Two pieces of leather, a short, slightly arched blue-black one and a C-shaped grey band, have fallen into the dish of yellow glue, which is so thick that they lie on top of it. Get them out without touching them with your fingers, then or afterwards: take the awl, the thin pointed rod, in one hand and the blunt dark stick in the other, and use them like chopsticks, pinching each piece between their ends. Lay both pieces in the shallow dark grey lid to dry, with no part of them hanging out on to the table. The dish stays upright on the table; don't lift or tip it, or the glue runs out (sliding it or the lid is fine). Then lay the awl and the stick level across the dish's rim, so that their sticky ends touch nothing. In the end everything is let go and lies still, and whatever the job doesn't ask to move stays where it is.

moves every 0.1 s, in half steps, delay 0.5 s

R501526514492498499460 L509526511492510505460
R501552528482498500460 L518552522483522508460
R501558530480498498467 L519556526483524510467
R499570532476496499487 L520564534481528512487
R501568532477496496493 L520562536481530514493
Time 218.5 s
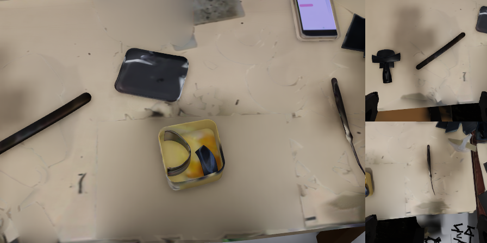C561 R566601321500588547600500500090 L429600322499589546600500501090

R501556528482498498500 L518552532485528512500
R501564530478496498500 L518560532483528514500
R499568532475496497500 L518564532481530514500
R499560526479496496500 L517554528485528514500
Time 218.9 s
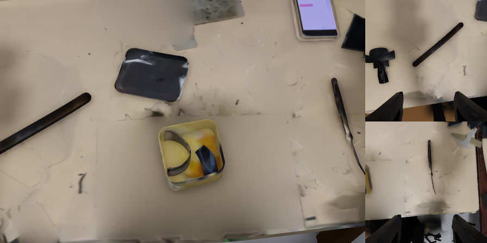C561 R566608325498592539600501501042 L432608324502592538600501492041

R499562530477496496500 L518562532483530512500
R501560532479496496500 L520564532481532514500
R501552526482496498500 L517556528483528512500
R499556532480496498500 L519562530481530512500
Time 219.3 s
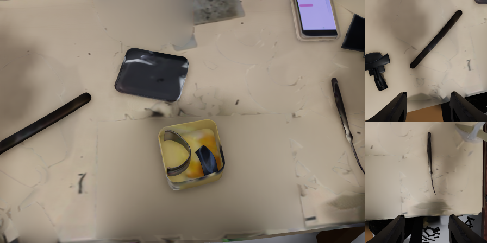C561 R566618330498596529600501502039 L436617329502596528597505478038

R500554534479496496500 L520560532481532514500
R499544530481496496500 L517546530485528512500
R499554528477496496500 L520550534483532512500
R499558528475496497500 L520552536483532514500
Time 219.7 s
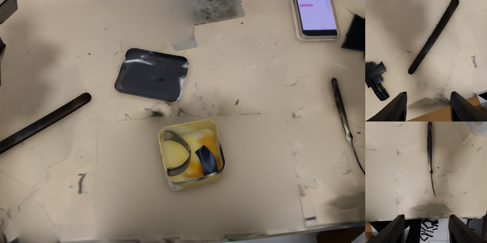C561 R566629335499599517600501504039 L439628334500598517593506463038

R499548524478496498500 L517544530485530512500
R498554518474496499500 L519552528481530512500
R497550510472496497500 L515548525481530512500
R497546512472494497500 L515546527481528512500
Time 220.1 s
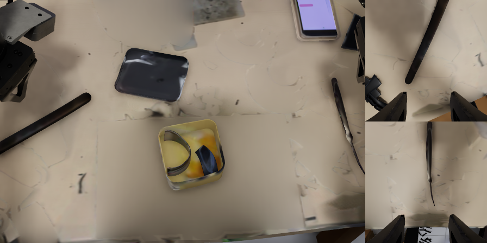C561 R567639341499600507600500506039 L443639337497600506586506449038

R496534498476496499500 L509532511485520510500
R495528490478496498500 L507526505485518508500
R497520488480496498500 L504518502487516507500
R495520494480496498500 L507520505485516508500
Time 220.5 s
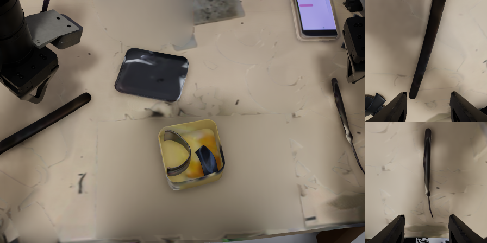C561 R568648348500600498600500507039 L446648343492600499577505437038

R495522492480496498500 L508522499485514508500
R495522487480496500500 L506520495485514508500
R494516483480496500500 L503516492485512506500
R494514485482496500500 L503512494487510505500
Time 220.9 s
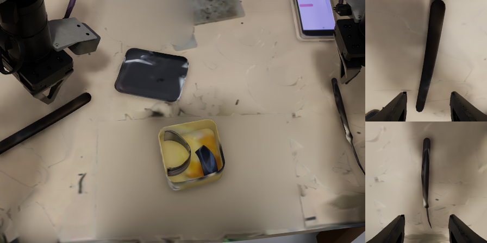C561 R568655351501600491600500508039 L448654347488599494570504429038

R495514487482496500500 L503514494487510505500
R494514485482496500500 L503512492487510505500
R494510481484496500500 L501508490487508505500
R493506477484496500500 L499504488488506505500
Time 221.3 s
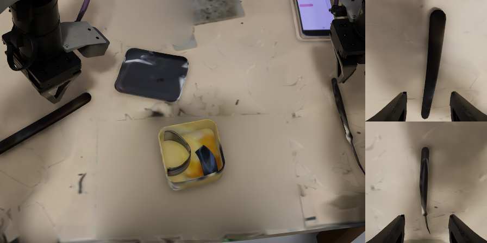C561 R568659354501599487600500508039 L450658349485599491565503424038

R493502477486496500500 L499500486490504505500
R493502477486496500500 L499500486490504503500
R494502479486496500500 L499500486490504503500
R494502479486496500500 L500500486490502503500
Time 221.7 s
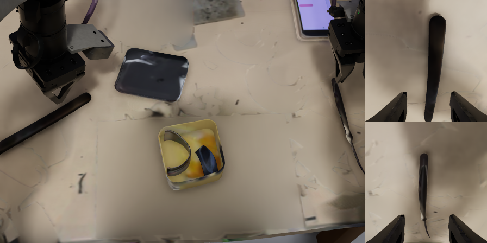C561 R568660355501599485600500508039 L450660350484598490563502422038

R494502481488498499500 L499500486492502503500
R496500484492498501500 L501500490494502503500
R499498490 L499500494
hold
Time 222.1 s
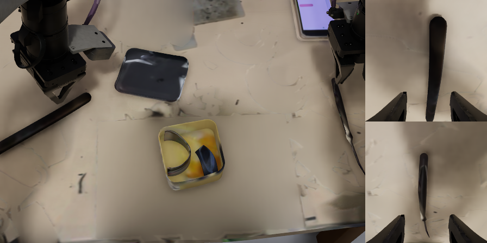C561 R568661355501599484600500509039 L450660351483598489562502422038

hold
hold
hold
hold
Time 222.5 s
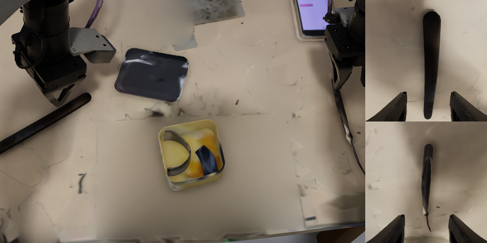C561 R567661352502598479600500510039 L450660349482597486561500421038

R501524490492500499500 L493524495495500507500
R502542482484500498500 L489542489489500513500
R504554477480500498500 L486552485488500515500
R501558476480500498500 L489552487491500513500
R502548480486502498500 L491542489495498511500
R500536484490502497500 L493536493499496508500
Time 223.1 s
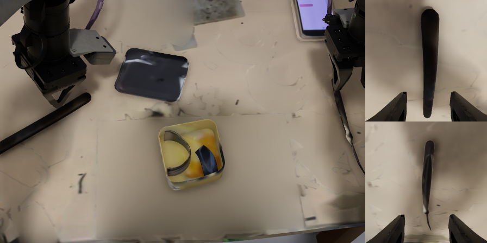C561 R567661352502598478599500510039 L450660349481597485561500421038

R501532488494502499500 L496532496501496506500
R499532494 L498530496
R500532496 L498528496
R500532498 L498528498
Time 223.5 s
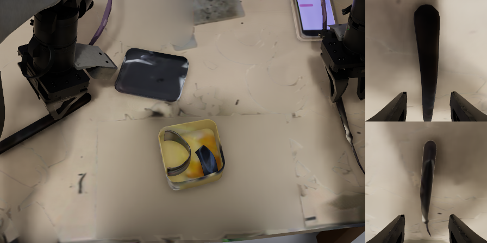C561 R568669349502595470599501510039 L449668347475595479559498419038

R500532498 L500528496
R500532498 L500528498
R500528498 L500522496
R500522498 L500518496
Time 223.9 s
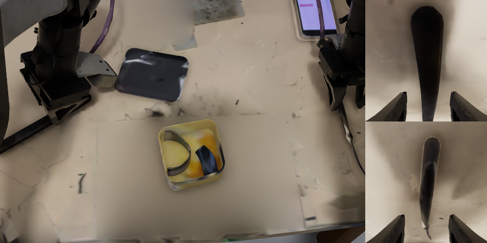C561 R568671348502595468599501511039 L448671347473594479559499420038

R500516498 L499512494
R500514496 L499512494
R500514496 L499510494
R500514496 L499510494
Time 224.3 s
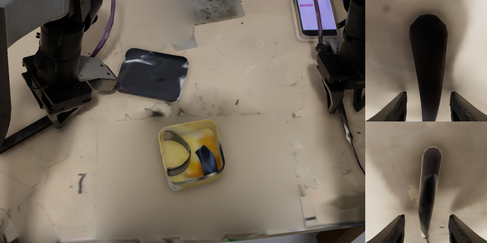C561 R568674348502595468599501511039 L448674347473594479559499420038

R500512496 L499510494
R500508498 L500510496
R500508498 L500510496
R500508498498500498462 L500510496498496498462
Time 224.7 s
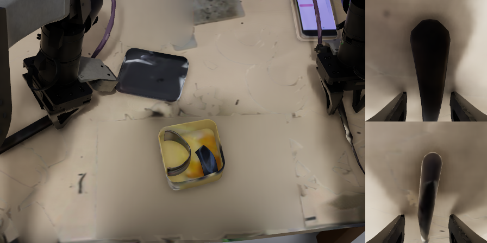C561 R568675348503595468599501511039 L448674347473594479560500420038

R500508498498500500462 L500510496498496498462
R489468491504500504484 L503472494502492498485
R476428482509498507487 L507434489506488495489
R458396486523496512487 L516412502511474493489
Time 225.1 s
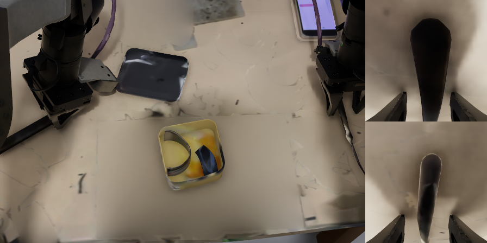C561 R568675348503595468599500510039 L448674347472594480560500420038

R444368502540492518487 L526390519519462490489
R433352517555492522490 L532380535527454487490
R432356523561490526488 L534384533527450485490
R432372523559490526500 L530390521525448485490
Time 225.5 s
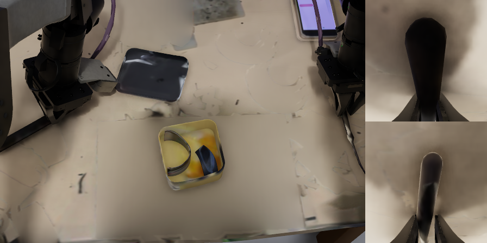C561 R568675347504594467599499510014 L448674346471593479561500420012

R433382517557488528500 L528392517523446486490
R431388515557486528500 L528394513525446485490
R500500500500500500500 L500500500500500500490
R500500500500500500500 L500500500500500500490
